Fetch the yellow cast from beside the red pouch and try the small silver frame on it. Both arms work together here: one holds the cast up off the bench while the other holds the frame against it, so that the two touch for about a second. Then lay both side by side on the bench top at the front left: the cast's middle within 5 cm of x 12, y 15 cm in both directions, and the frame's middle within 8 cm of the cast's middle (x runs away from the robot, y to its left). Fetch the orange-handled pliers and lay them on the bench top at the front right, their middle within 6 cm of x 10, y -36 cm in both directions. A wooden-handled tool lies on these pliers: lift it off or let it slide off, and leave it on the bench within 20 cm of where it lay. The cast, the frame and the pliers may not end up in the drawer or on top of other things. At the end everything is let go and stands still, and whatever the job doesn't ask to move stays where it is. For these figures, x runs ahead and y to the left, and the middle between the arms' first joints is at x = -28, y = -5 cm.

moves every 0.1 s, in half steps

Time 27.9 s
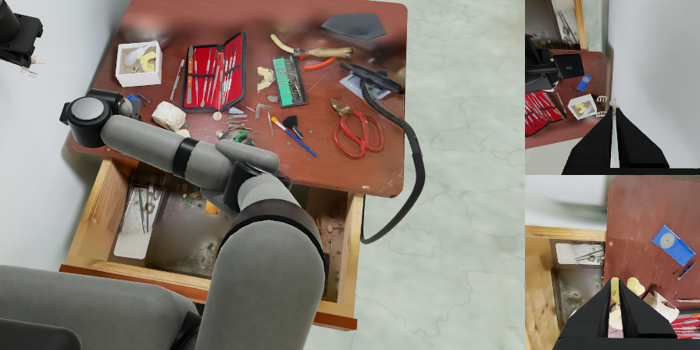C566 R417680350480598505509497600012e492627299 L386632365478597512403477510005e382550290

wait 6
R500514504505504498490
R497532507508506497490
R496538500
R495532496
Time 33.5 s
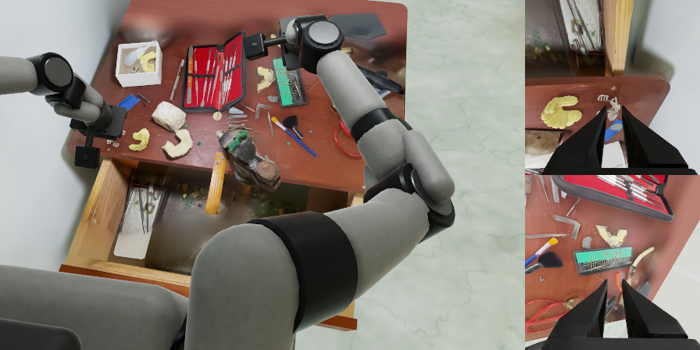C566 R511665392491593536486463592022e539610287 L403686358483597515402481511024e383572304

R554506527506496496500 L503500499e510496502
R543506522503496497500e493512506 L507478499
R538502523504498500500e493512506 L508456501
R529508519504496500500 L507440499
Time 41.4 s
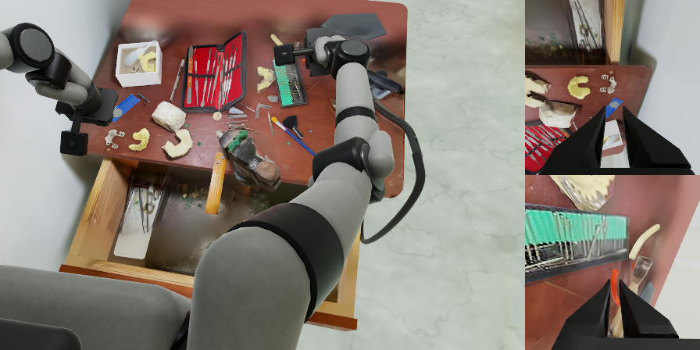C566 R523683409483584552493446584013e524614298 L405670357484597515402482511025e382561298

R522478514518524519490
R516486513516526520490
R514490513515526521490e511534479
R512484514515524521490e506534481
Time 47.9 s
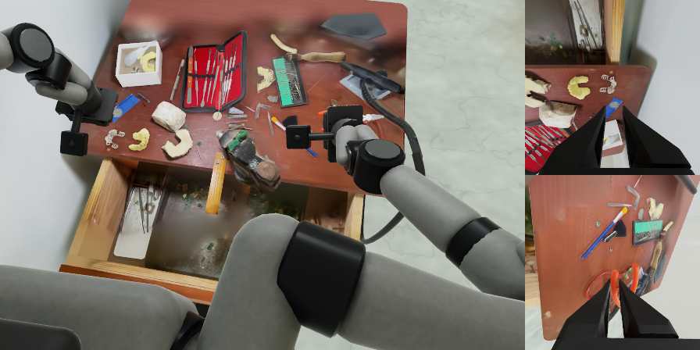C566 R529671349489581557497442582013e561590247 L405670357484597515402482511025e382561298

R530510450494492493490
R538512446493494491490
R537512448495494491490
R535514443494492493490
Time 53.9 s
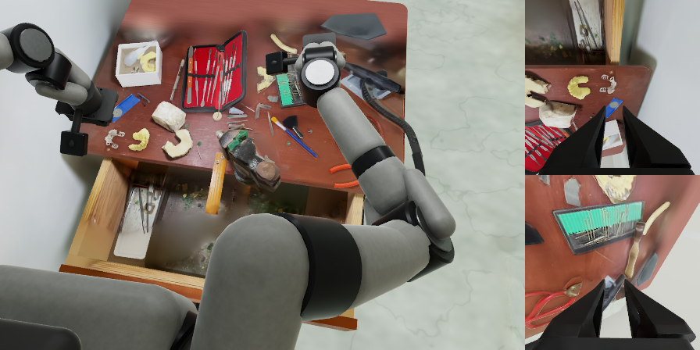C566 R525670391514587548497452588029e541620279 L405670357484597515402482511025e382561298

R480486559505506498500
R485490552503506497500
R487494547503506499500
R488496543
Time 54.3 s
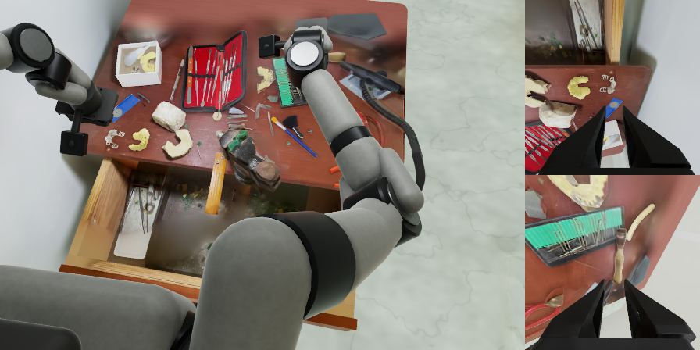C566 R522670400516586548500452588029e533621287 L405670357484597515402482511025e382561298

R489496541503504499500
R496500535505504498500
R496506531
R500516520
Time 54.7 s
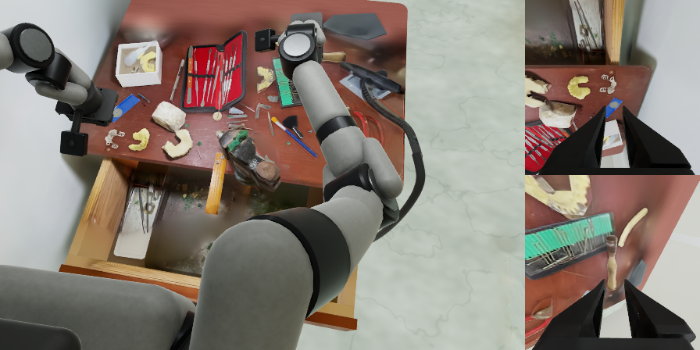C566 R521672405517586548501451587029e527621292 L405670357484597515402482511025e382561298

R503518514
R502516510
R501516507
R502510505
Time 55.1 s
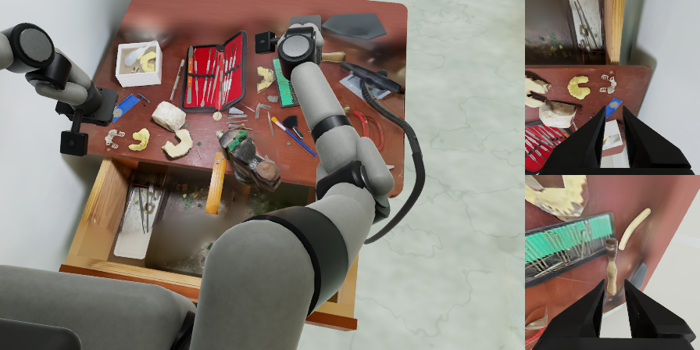C566 R520675407517586549501450587029e525621293 L405670357484597515402482511025e382561298

R505508504
R507510505
R506512502e488512502
R504514502e488514502
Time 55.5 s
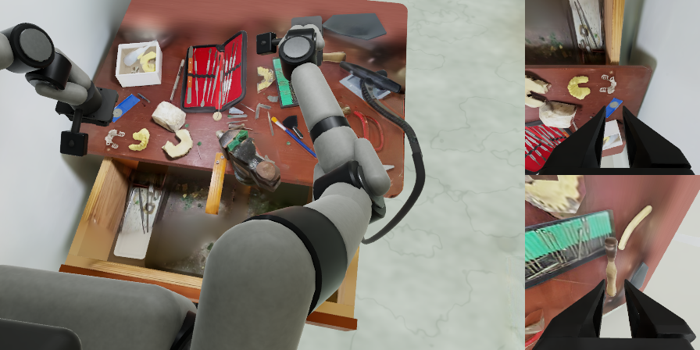C566 R521676407518585550501449586029e524622294 L405670357484597515402482511025e382561298

R502518501
R497512501
R504506502
R504502502
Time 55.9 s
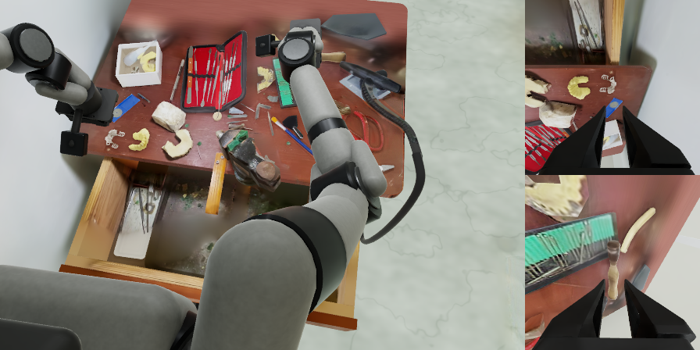C566 R521678407517585549501450587029e523623294 L405670357484597515402482511025e382561298

R504502500
R504502502
R504504500
R504502502
R503502499
hold
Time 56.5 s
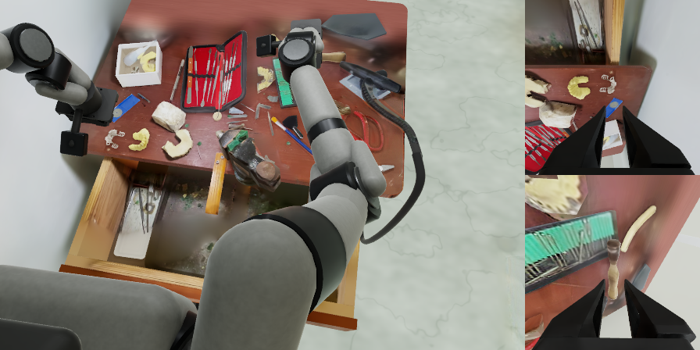C566 R521678408518585549501450586029e523623294 L405670357484597515402482511025e382561298

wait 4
R502510505501502498500
R505518509
R503522508
R500514511500500500500
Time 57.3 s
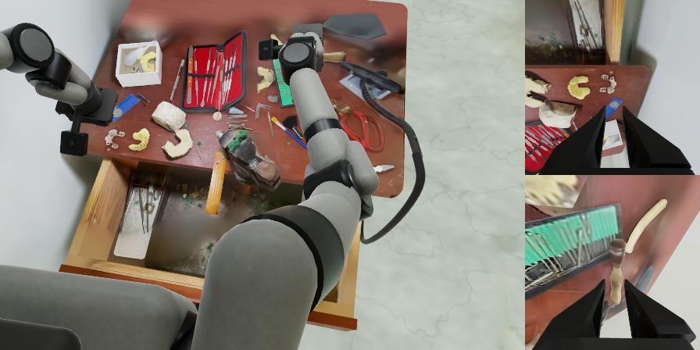C566 R523683408519585549502450587029e520623295 L405670357484597515402482511025e382561298

R500512511
R499508513
R500508511
R501508509
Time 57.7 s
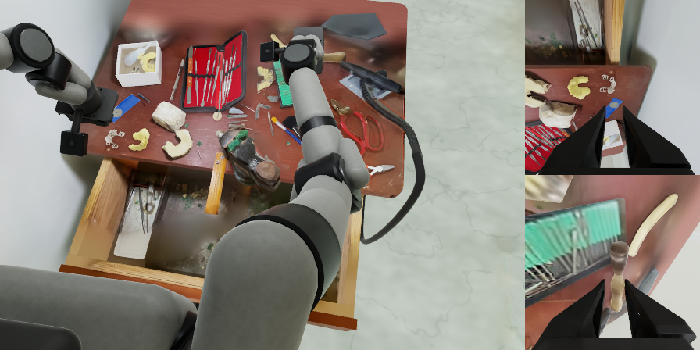C566 R523686410520585549502450587030e517623298 L405670357484597515402482511025e382561298

R497502507
R496498505
R497500503497500501470
R498504504497500501470
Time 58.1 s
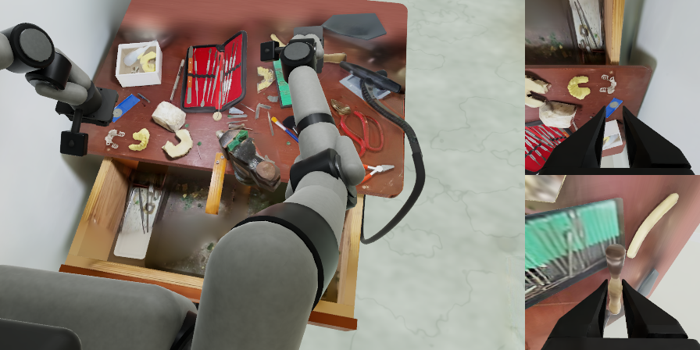C566 R523686411520585548503450587022e516622299 L405670357484597515402482511025e382561298

R498502504500500500480
R497498503500500500480
R506492500500500500480
R515486500
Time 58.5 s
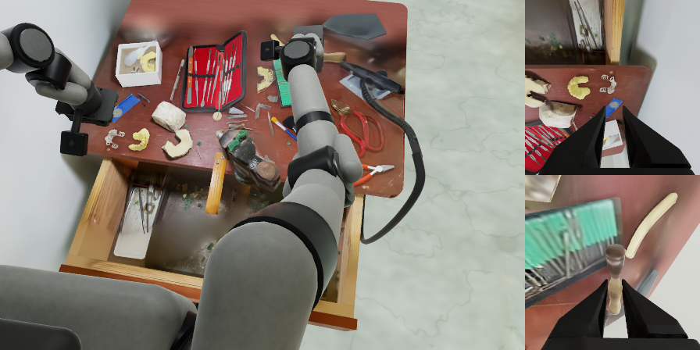C566 R524686411520585549503450587022e515621299 L405670357484597515402482511025e382561298

R534490501
R545494502
R542498503
R533500505
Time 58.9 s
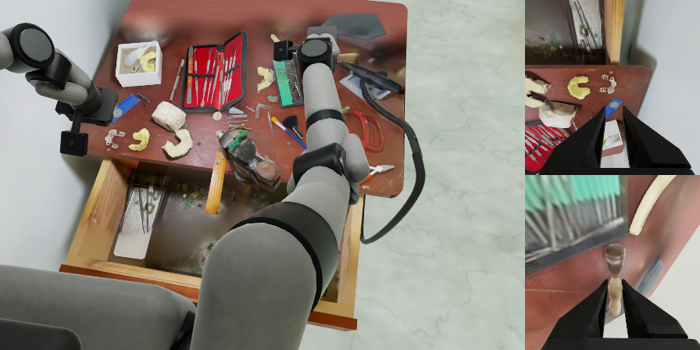C566 R532686411519586548503451587022e516619300 L405670357484597515402482511025e382561298

R515500506
hold
R493494501500498500514
R494492500500498500510
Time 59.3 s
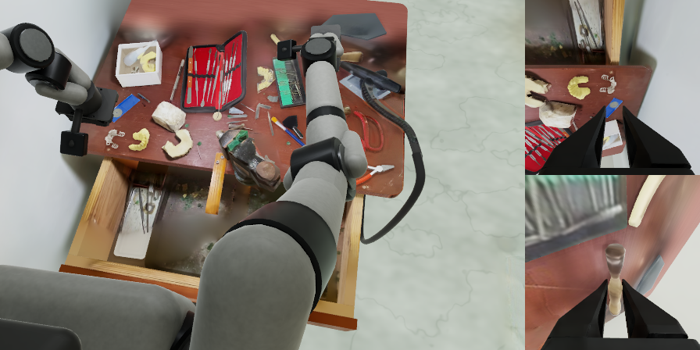C566 R533686411520585548503450587022e515618301 L405670357484597515402482511025e382561298

R496490500502498501508
R503498497
R500490485
R492472477
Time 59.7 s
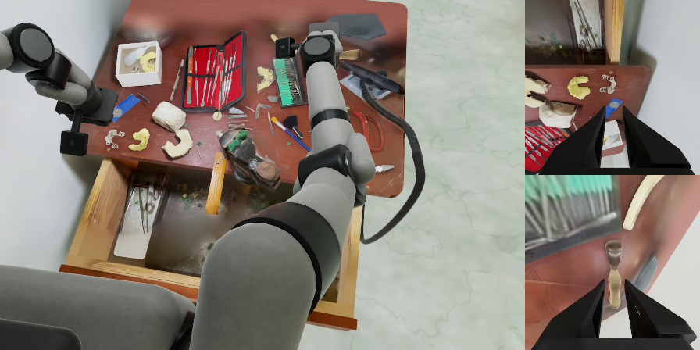C566 R531682411519585550501449586030e520619298 L405670357484597515402482511025e382561298

R495450476
R503444477
R500446478e532508475
R493450480e525508478
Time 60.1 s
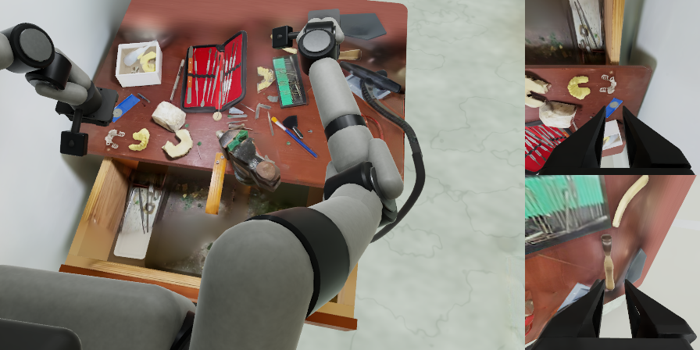C566 R530670407519584550502449586030e528620292 L405670357484597515402482511025e382561298

R498476484
R504496491
R503508493
R500508496
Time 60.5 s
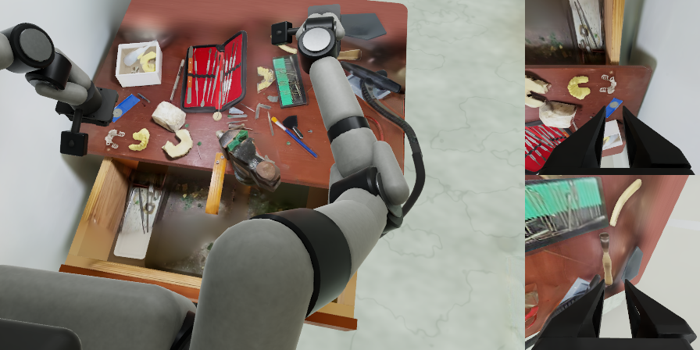C566 R530668407519584551501448586030e529621291 L405670357484597515402482511025e382561298

R498506495
R499504497
hold
hold
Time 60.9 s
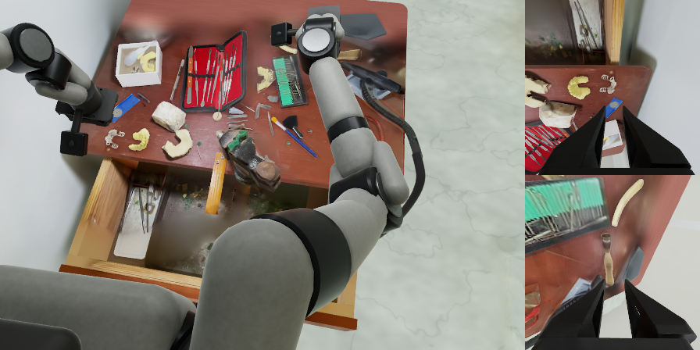C566 R530668406519585550502449586030e529621291 L405670357484597515402482511025e382561298

hold
hold
hold
hold
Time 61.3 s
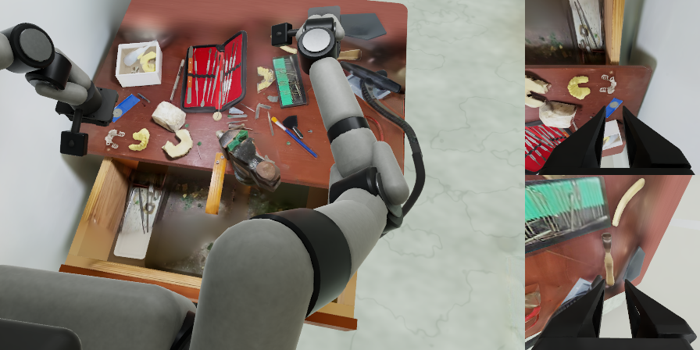C566 R530668406519585549502449586030e529621291 L405670357484597515402482511025e382561298

hold
hold
hold
hold
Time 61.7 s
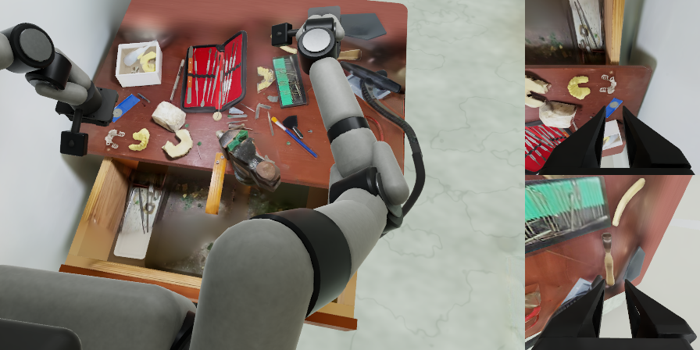C566 R530668406519585549502449586030e529621291 L405670357484597515402482511025e382561298

hold
hold
hold
hold
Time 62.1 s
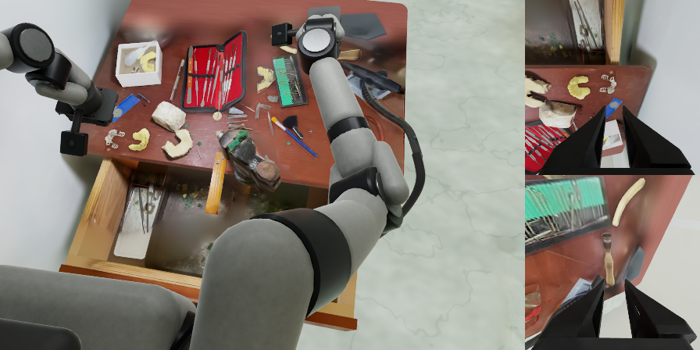C566 R530668406519585549502449586030e529621291 L405670357484597515402482511025e382561298

done
